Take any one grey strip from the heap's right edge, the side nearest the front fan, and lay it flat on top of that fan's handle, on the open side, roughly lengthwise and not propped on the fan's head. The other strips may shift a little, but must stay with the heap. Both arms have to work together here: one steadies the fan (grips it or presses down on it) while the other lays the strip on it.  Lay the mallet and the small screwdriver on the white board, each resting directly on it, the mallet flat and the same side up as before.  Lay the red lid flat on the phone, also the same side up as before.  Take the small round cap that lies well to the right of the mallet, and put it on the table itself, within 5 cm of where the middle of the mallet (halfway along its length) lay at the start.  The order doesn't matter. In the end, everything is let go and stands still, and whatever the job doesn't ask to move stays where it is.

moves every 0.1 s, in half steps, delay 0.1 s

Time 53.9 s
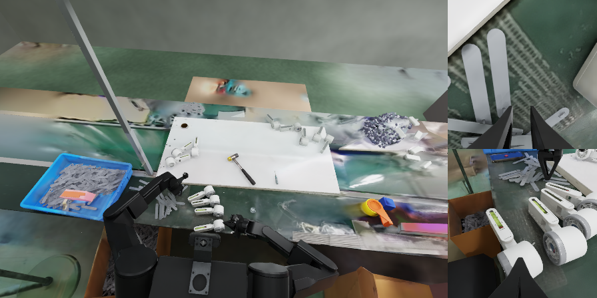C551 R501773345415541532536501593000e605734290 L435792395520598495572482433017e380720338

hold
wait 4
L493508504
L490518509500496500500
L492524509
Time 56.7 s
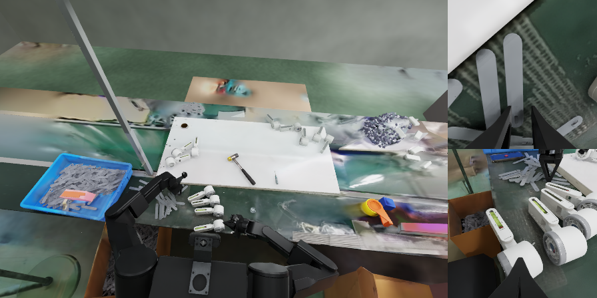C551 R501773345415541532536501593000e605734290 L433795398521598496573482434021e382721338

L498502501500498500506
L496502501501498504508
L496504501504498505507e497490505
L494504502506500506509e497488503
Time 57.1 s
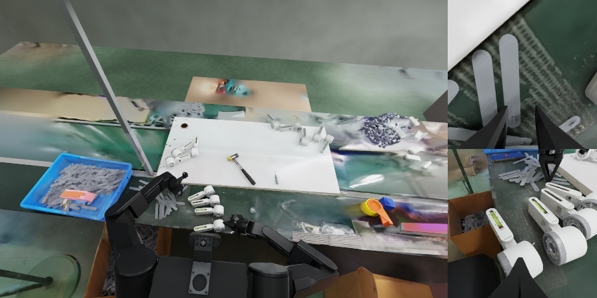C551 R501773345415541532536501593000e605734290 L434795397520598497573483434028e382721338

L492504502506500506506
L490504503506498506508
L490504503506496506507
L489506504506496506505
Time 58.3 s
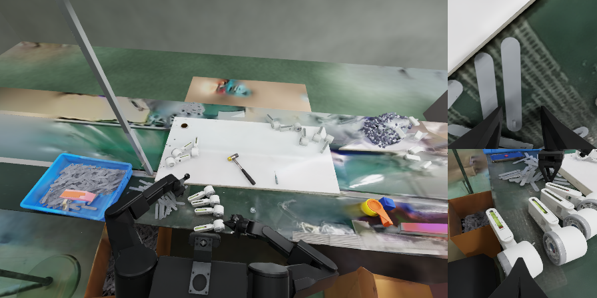C551 R501773345415541532536501593000e605734290 L434796398509599506575497433038e382720339

L493502498
L500500500
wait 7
L500500500500500500472
L500500500500500500472
L499498498499500498485
L499498498
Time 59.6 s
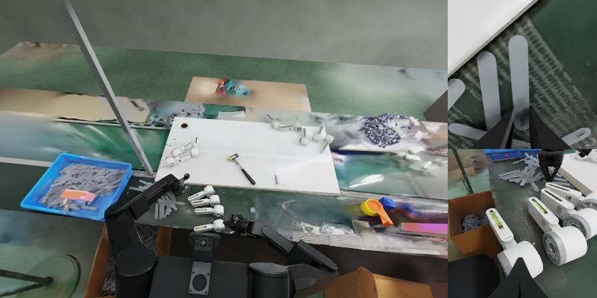C551 R501773345415541532536501593000e605734290 L433796398508599506575498434015e382720339

hold
hold
L503484501500500500506
L503470501
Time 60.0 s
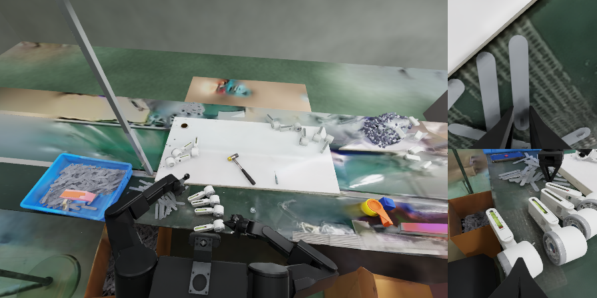C551 R501773345415541532536501593000e605734290 L433796398508599506575498434015e381720339

L501430504
L497394509
L501382510508500498500
L513386508509502495500
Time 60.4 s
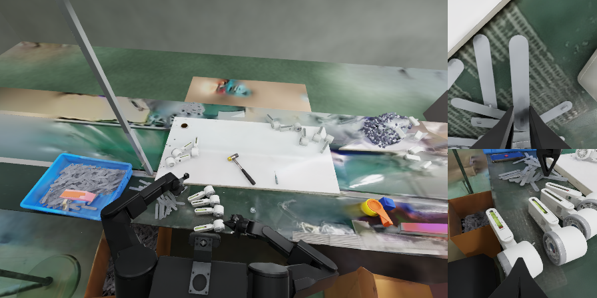C551 R501773345415541532536501593000e605734290 L433786395507600502575497434015e378717338

R488508502498500492500 L532426469507516496500
R474518504496500487500 L545452444507526496500e478464496
R459514504496498487500 L557468415505536496500e480468498
R458518505495498485500 L559478400504542501500
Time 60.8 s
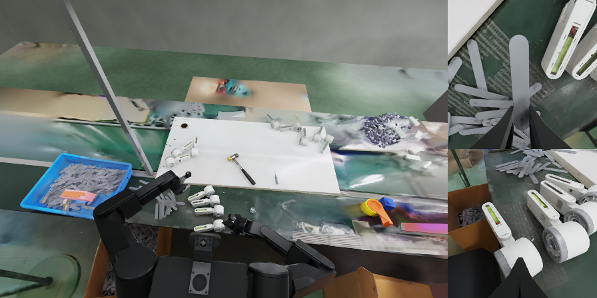C551 R499776346419549532537501593000e603736291 L439774387510599504567496426015e374712337

R474516504498498492500 L566482397508544498500
R486514502 L568488395506542498500
R502522506 L562504390502542499500e511500509
R501524504 L567510391503542497500e521504519
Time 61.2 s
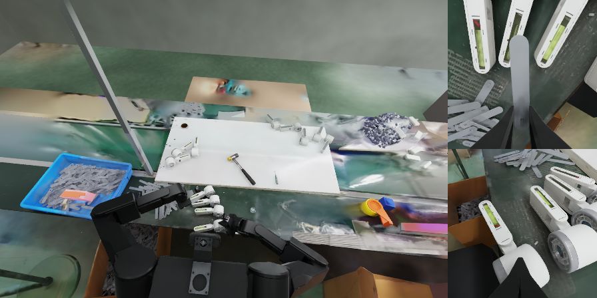C551 R495779347421553531537501593000e599739295 L451773367511599503543498410015e374711337

R499520503 L556514411504538499500
R498520501 L559512427503534495500
R497518499 L540512454503522497500
R497518499 L525510465499514498500
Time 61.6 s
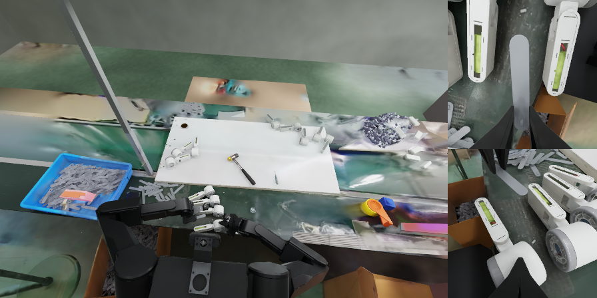C551 R495780348420552531537500593000e599739295 L460777350512599502522499402015e378713339

R498516501 L512498492504506499500e511486515
R498516501 L511494501e507484515
R497518499 L506488506
R497518499 L509488508
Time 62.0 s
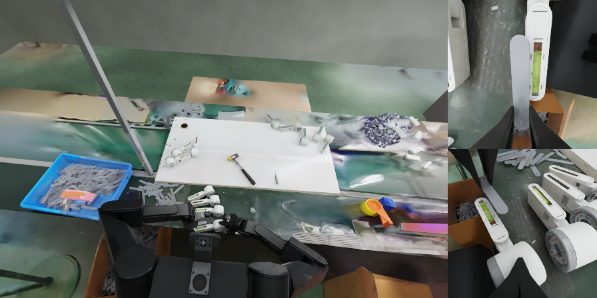C551 R495780348420552531537500593000e599739295 L461781345511599500517498401014e379714340

R497516499 L509486510
R497516499 L509486510
R497516499 L507490508
R497516499 L504494505
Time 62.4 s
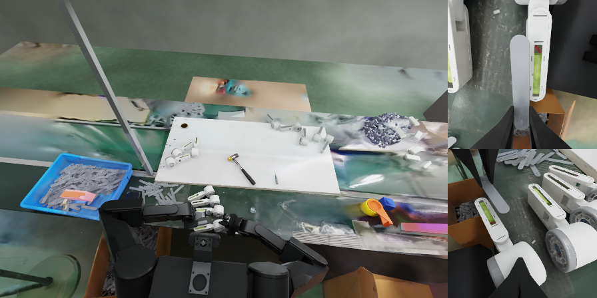C551 R495780348420552531537500593000e599739295 L462780346512599501517499401014e380714340

R497516499 L503496503
R497516499 L501496504
R497516499
R497516499
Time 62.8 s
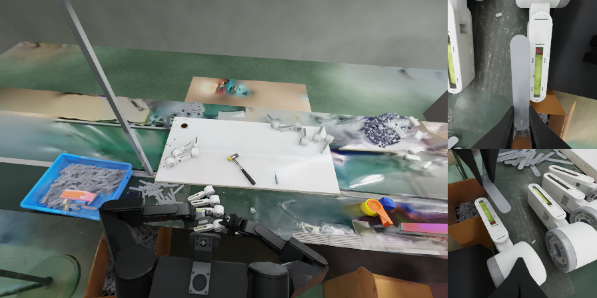C551 R495780348420552531537500593000e599739295 L462779346512599501517499401014e380714341

R497518499
R497516499
R497516499 L510506493
R497516499 L520512483
R497516499 L528520475
R497516499 L526526469496504499500e528512514
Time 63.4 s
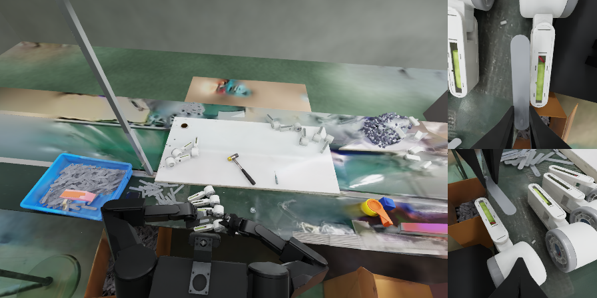C551 R495780348420552531537500593000e599739295 L465779347513599504518501402014e382715342

R497516499 L513524475e519502513
R497516499 L500520485
R497516499 L497512499
R497518499 L497514499
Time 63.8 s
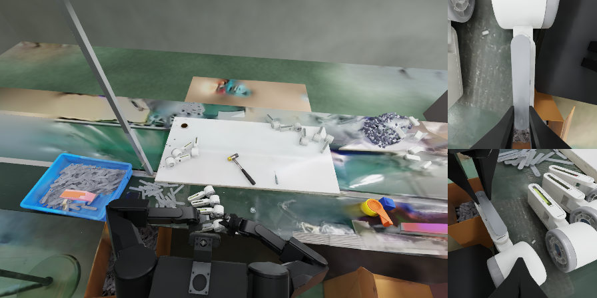C551 R495780348420552531537500593000e599739295 L468782343514599502516500401014e385716343

R497516499 L499518496
R497516499 L498518494e509492510
R497516499 L495520497e509490510
R497516499 L492518500
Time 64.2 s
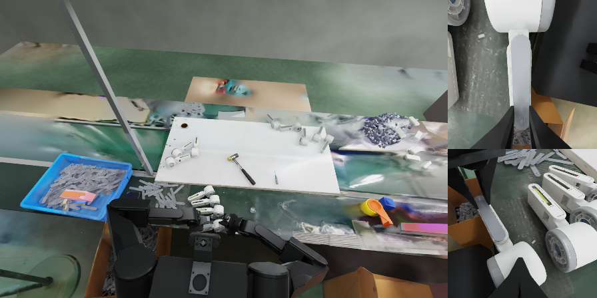C551 R495780348420552531537500593000e599739295 L469783342515599502516499401014e386716344

R497516499 L494518500
R497516499 L495518497
R497516499 L495514497
R497516499 L495512497
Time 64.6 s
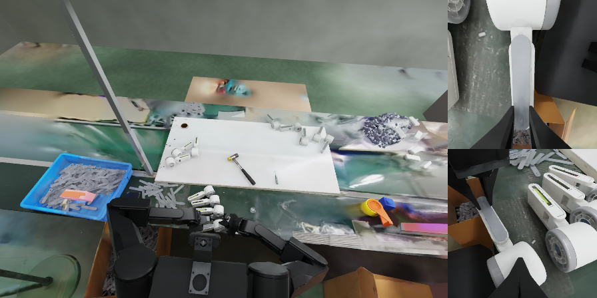C551 R495780348420552531537500593000e599739295 L469784343515599502516500401014e386715345

R497518499 L495512497
R497518499 L495512497
R497518499 L495512497
R497516499 L496506499
R497516499 L497504499
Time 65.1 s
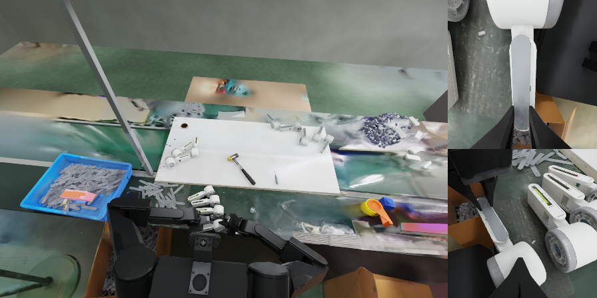C551 R495780348420552531537500593000e599739295 L469785343514599502516500401014e386715345

R497516499 L497504499
R497516499 L497504499
R497516499 L497504499
R497516499
R497516499
R497516499 L497502499501500502517
R497516499 L499502498500500500517
R497516499 L502498499501502497511
